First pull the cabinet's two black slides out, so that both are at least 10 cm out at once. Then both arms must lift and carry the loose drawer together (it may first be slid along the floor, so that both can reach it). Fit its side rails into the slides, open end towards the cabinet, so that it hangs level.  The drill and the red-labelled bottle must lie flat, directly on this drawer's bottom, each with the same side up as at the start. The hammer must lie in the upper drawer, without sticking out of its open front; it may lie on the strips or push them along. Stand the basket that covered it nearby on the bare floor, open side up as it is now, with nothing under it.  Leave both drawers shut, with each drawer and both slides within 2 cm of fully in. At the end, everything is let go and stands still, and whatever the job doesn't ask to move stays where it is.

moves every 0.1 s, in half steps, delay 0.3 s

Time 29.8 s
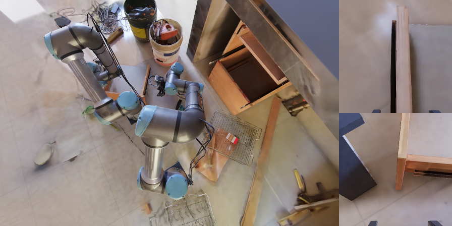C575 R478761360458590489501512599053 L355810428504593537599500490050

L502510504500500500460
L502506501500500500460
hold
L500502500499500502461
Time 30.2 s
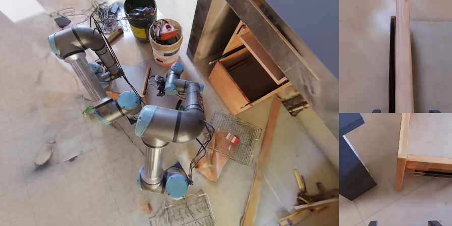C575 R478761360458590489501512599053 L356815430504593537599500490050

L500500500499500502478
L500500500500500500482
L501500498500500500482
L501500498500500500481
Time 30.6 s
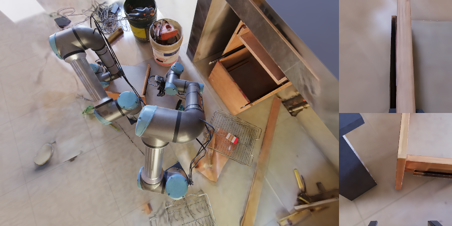C575 R478761360458590489501512599053 L356816430504593537599500490019

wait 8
R496504502 L501498498498496499490
R491508503 L500494500498492499490
R483514503 L505494496498490499490
R478518505 L510492492500488500490
R474522507 L523492484500488500490
R471524507 L532492478500488500490
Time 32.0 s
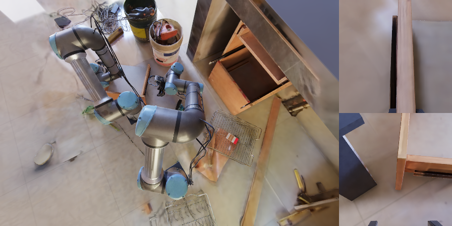C575 R478761360458590489501512599053 L356816430503593538600500490019

R471524507 L537494474500488500490
R471524507 L540494472500488500490
R470524506500498500500 L542496470500488500490
R470524506 L544498467500488500490
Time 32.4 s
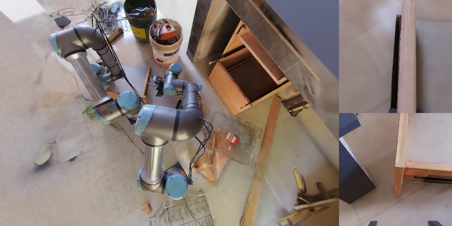C575 R475763360458590489501512599053 L358815429502593537600500496019

R470524506 L541498467502488501490
R470524506 L539498470502490501490
R471524507 L529498478502494501490
R470524509 L520500484500500500490
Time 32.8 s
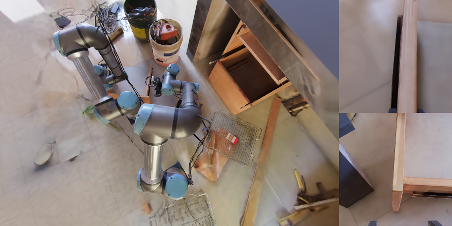C575 R472766361458590489500513599053 L363815425500593537600500501019

R474522507 L513500492500504500490
R477520506 L506502494500508500490
R482514505 L504502498500508500490
R488510504 L504502498500506500490
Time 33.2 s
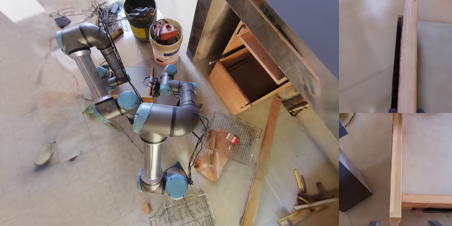C575 R468769362458590488500513599053 L367815422498593537600500504020

R493506503 L502502497
R496504502
R497504501
hold
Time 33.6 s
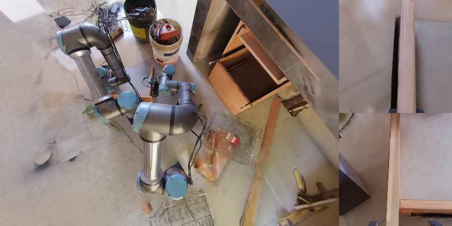C575 R466770362458590488500513599053 L367815422499593537600501501019

hold
hold
hold
hold
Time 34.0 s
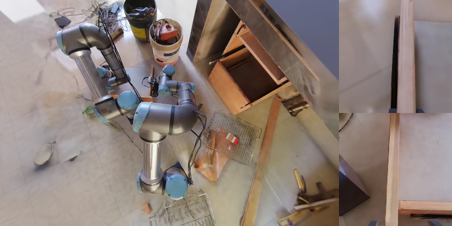C575 R466771362458590489500512599053 L367815422499593538600501501019

R488514492
R477528485500504500500 L502502497499504497490
R462550477
R451564472500506500500 L502502497498506499490
R450572474
R452576478
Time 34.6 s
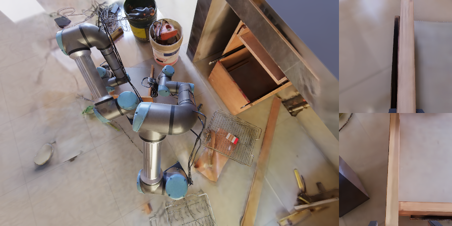C575 R464772362458590489500512599053 L367815422499593538600501500019

R459572482
R463566487
R475548491
R484532494
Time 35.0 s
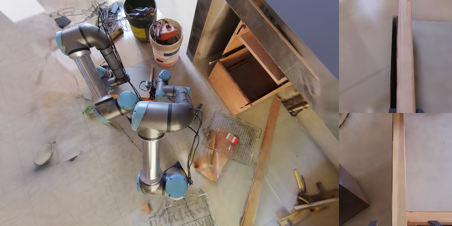C575 R459781359458590490502512599053 L367816422500593538600501498019

R491518496500502500460
R497510498500502500460
R498504499500502500460
hold
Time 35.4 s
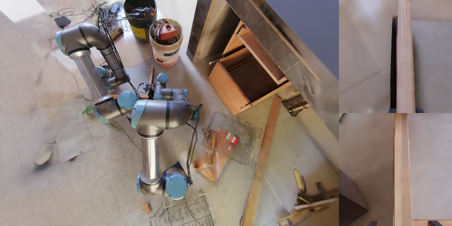C575 R455787358458590490503512599053 L367816422500593538600501498019

R500500500500500500460
R500498500500500500475
R500500500 L500500500
hold
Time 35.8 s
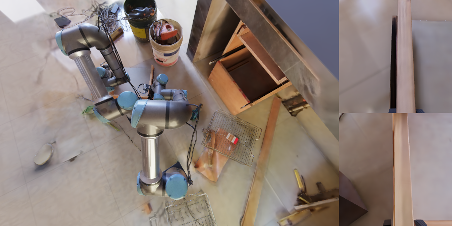C575 R455788357458590490503512599022 L367816422500593537600501498019

R505492496 L500498500
R510484492500500500514 L500496500
R514476490 L501486496
R513476492 L501484496
R508486503 L501484496
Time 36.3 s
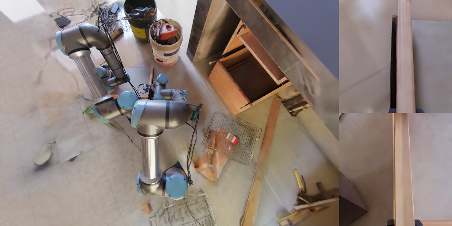C575 R455788357457590491503512599018 L367816422500593537600500498019

R503492507500500500496 L501484498
R498498506500500500486 L500488500
R498498506500500500486 L500490500
R499500504500500500486 L499492502
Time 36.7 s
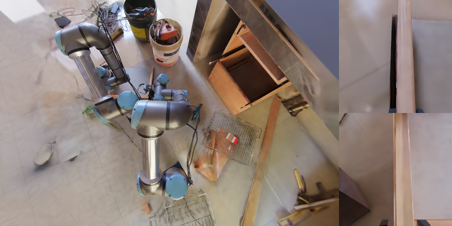C575 R456786356457590490504512599032 L368815421501593536600500498019

L501494503
R499498504 L501494503
R501498503 L501494503
R501496503500500500483 L501496503
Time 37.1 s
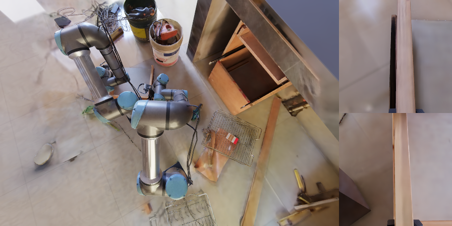C575 R456786357457590490504513599018 L368814421501593536600500498019

R502496501500500500483 L501496503
R501496503500500500483 L499496502
R502496501 L499496502
R501496503 L499496502
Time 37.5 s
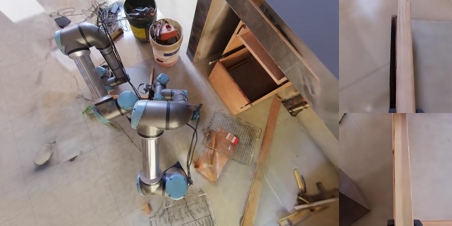C575 R456786357457590490504513599018 L368814421501593536600500498019

R501496503 L499496502
R501496503 L499496502
R502496501 L499496502
R502496501 L501496503
R502496501 L501496503
R501496503 L501496503
R501496503 L499496502
R501496503
R502496501
R500500500 L500500500
hold
R500498500
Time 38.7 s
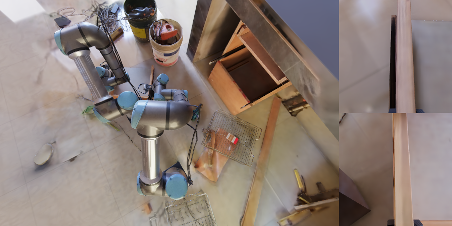C575 R456786357457590490504513599018 L368814421501593537600500498019

R503496499
R504494498
R508486496
R508484496
R507484497
R506486502 L500500500
R498488511 L501500498
R490492515 L509500494
R489492517 L510500492
R487492516 L510500492
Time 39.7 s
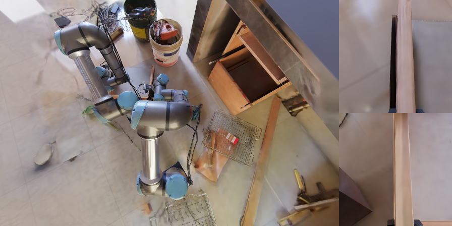C575 R455785356457590490504513599018 L368814421501593537600500498019

R489494512 L511504491
R488492511 L512506489
R489490509 L513508487
R488490511 L513508487
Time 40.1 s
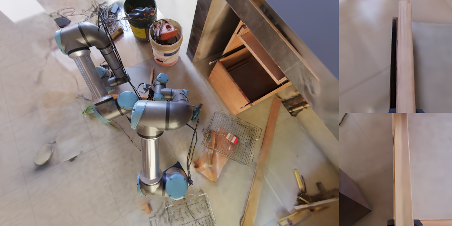C575 R455785357458590489504514599018 L368813422499592538600502498019

R489490512 L513508487
R491488511 L513508487
R491488511 L515510488
R491490511 L514510490
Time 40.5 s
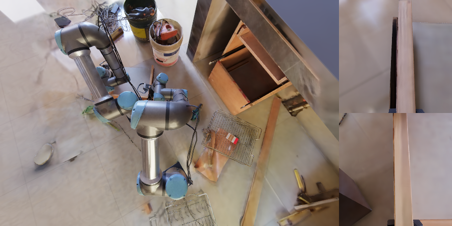C575 R455786357458590489504514599018 L367812422499592539600502498019

R491490511 L514508490
R492488509 L511510491
R496488507 L508510491
R500500500500500500490 L500500500500500500490
hold
L499500502
R504500498 L496500502
R504498498
R503498499
R503498499
R503498499
R503498499
R503498499
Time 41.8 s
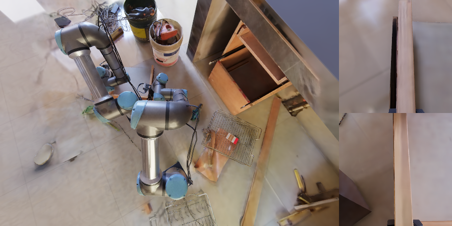C575 R455786357458590489504514599018 L368813422499592538600502498019

R504486501 L498488503
R505474503 L499476504
R504456508 L502458508
R505440511 L502444511
R507422519 L502426516
R507408522 L501414517
R511394524503498499490 L500398514502498501490
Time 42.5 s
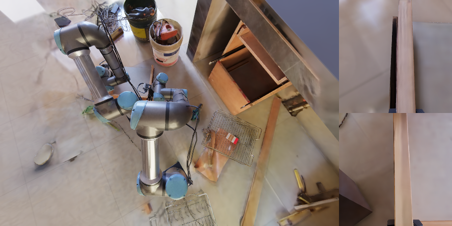C575 R455784357458590489504514599018 L368810422499592538600502498019

R512382525503496499490 L499386512503496499490
R515370524506494499490 L498372503504494501490
R518360524506492499490 L497362498506492499490
R521352523508488498490 L494352491506490499490
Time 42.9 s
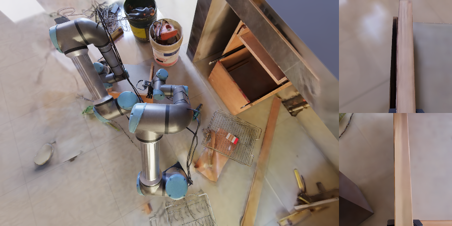C575 R455775358458590489504514599018 L368801424499592539600502499019

R522346522508488498490 L493344486507488500490
R522342522510486499490 L492340480507486500490
R523340520510486499490 L491338477508486498490
R523338520510486499490 L492336476508486498490
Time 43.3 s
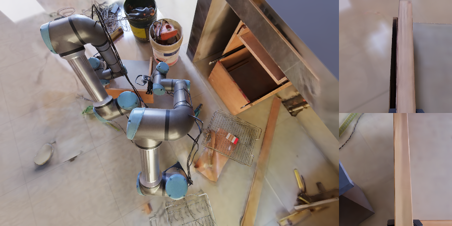C575 R457760361459590489501512599018 L367784424498591540600502502019

R524338518510486499490 L495336475508486498490
R528338516510488499490 L503338478508488498490
R533338512510490499490 L512338479508490498490
R542342506510494499490 L527342484508492498490
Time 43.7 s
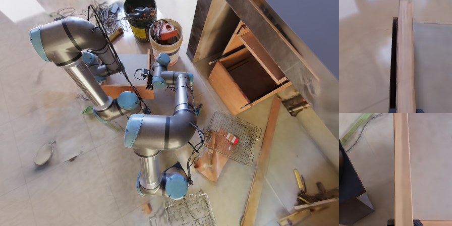C575 R459742363459591490495509599018 L366765422496590543600501507019

R548344500510496499490 L541346489507496497490
R557354490508502498490 L562358498506502499490
R564362483508506498490 L579368504506506499490
R575378470507512497490 L603386515506514499490
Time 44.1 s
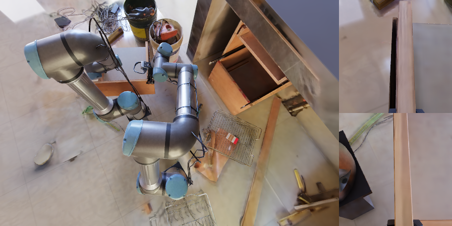C575 R463724365460591491491506599018 L367745420494588546599500512019

R582392463506518499490 L622400523504520498490
R591412450506524499490 L646422530503526499490
R596430439503530499490 L665438533501530498490
R591448435503532499490 L668456532500532500490
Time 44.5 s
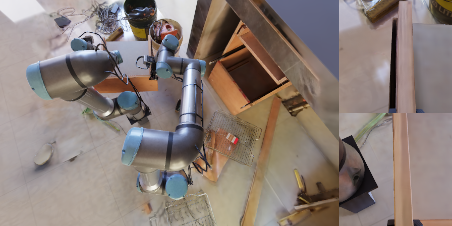C575 R470709363461592495493503600018 L376729420495587549600500510019

R585460434503532499490 L663468529500532500490
R568470444503528499490 L637480521500528500490
R553478453502522501490 L612486516500522500490
R535482468502516501490 L575492509500516500490
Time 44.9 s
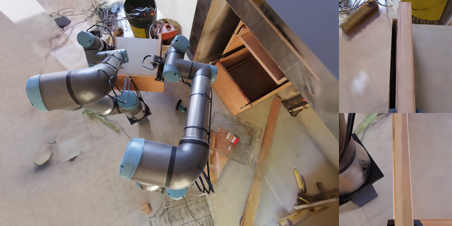C575 R481701356461592500505502600018 L394720424501587550600499498019

R522486481502510501490 L547496505500510500490
R511488491 L525498502
R505490496 L512500501
R503490499 L506502499
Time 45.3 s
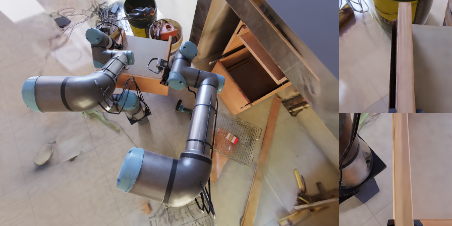C575 R488698350461592504515502599018 L409718427506587550599500488019

R502490501
R502490501
R502490501
R500490500
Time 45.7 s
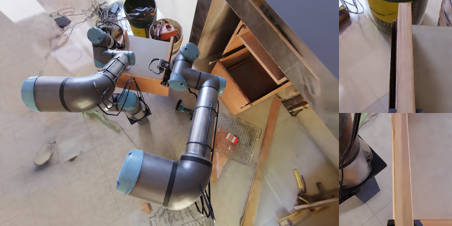C575 R489698349461592505517502599018 L411718427507587550599500487019

R500492500
R507490490504502498490 L521498502501504498490
R515490481504506498490 L538498501502508497490
R528488461506514494490 L573498503503514495490
R539488444507520493490 L602498502504520493490
R550490425507528493490 L634498497504528493490
R557492411506532494490 L659498492503532495490
R560496398503536495490 L674500483502536497490
R562500392502538497490 L681504476501538498490
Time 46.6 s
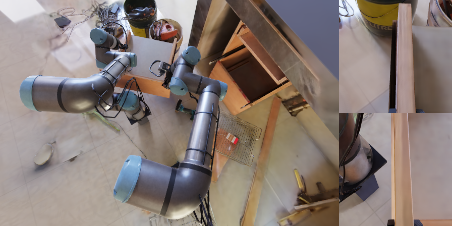C575 R492697345463592508521500598018 L418718427511586550598498482019

R558504387501540498490 L685506467501540498490
R555506385501540498490 L685510460500540500490
R550508384500540500490 L685512452500540500490
R547510385500540500490 L681514447500540500490
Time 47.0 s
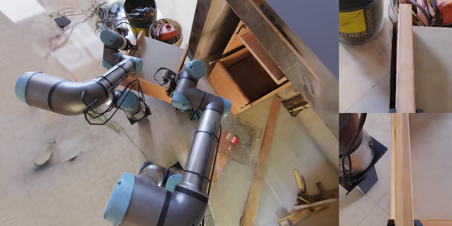C575 R499697334466593515535498594018 L438718426520585549595497467019

R542508396500536500490 L667512447500536500490
R537508404501532498490 L651512449500532500490
R529506423501526498490 L622508456500526500490
R522506438501520498490 L596508463500522500490
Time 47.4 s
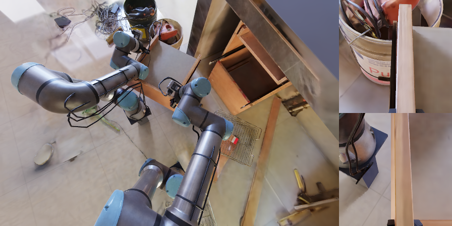C575 R505698320469593520550498586018 L461719421528585545588497452019

R515504459500514500490 L564506475500514500490
R509502475500508500490 L539504485500508500490
R506500487 L521502490
R503498492 L511502495
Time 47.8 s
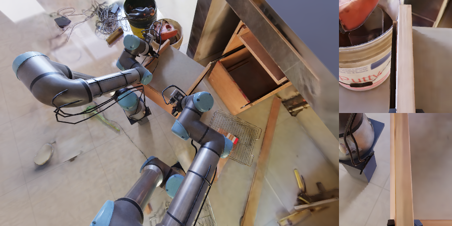C575 R509699310472593524560497580018 L476720415533585542581497442019

R502498497 L507500497
L503500499
hold
hold
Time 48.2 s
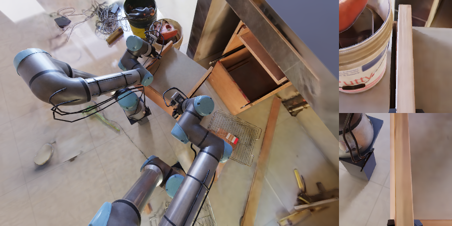C575 R510699308473593525562497578018 L480721414534585541580497440019

R504500486500504500490 L520502492500504500490
R509504475503508499490 L540502483500508500490
R518508452503516499490 L577504467501516498490
R524512432504522498490 L606506453501522498490
R531512413504528498490 L638508436501528498490
R537512400501532498490 L659510423501532498490
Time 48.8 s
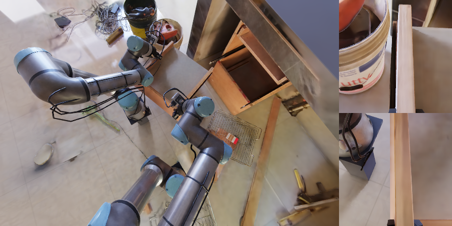C575 R510700306473593525564497577018 L482721413535585540579497439019

R540508392501534498490 L671508412500534500490
R541506388500534500490 L675506402502536501490
R542504386500534500490 L675502395502534501490
R543502384500534500490 L671500390502534501490
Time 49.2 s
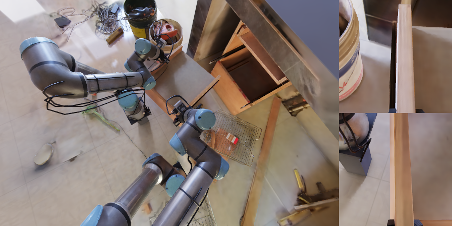C575 R514701297477593529571496570018 L497722406540584537572496431019

R540500392500530500490 L657498393502530501490
R536498402500528500490 L644496399500526500490
R529498421500522500490 L616496416500520500490
R522498438500518500490 L592496434500516500490
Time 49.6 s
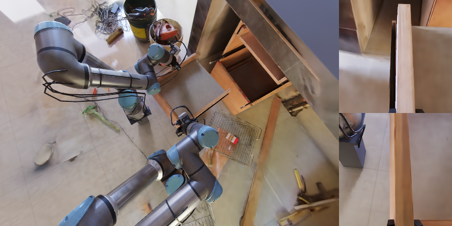C575 R519701283481593533581495559018 L519722394544584530561496421019

R513498458500512500490 L561498454500510500490
R508498474500506500490 L538498472500506500490
R504498486 L522498486
R502498494 L512498493
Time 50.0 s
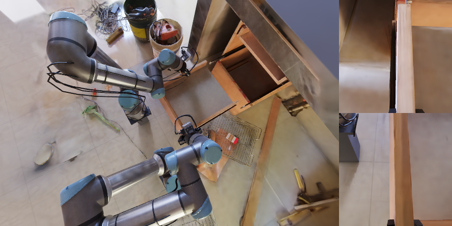C575 R523701273485593534586495550018 L533722383547584526553497415019

L507498497
L504498498
hold
hold
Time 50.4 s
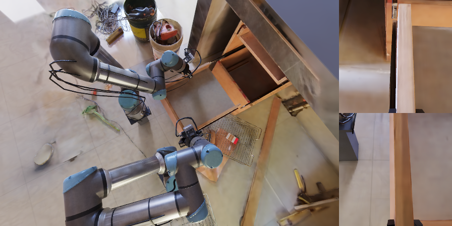C575 R524701271485593535587496549018 L537722380547584525551497414019

R508502503 L509500504
R514506507 L518502509503502499490
R524508511 L524504514
R529508514 L529504517
R531506515 L531502518
R532504517 L533500519
R531502518 L533500519
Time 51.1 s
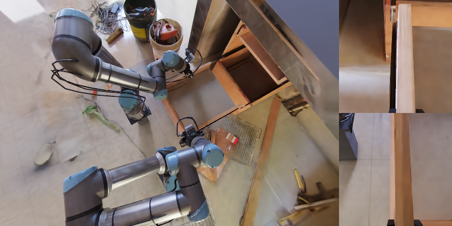C575 R526702271485593535587496549018 L538722381548584525551497414019

R531500518 L533500519
R531500518 L532500521
R531498518 L532498521
R531498518 L532500521
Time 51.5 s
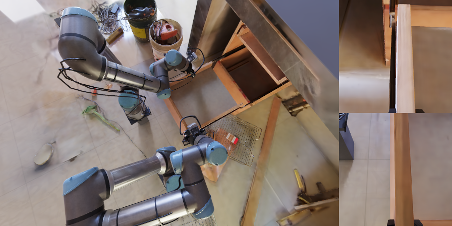C575 R529703273485593535587496549018 L542722383548584526551498414019

R533498519 L532500521
R531496518 L531500518
R531496518 L531500518
R524496514 L523500515
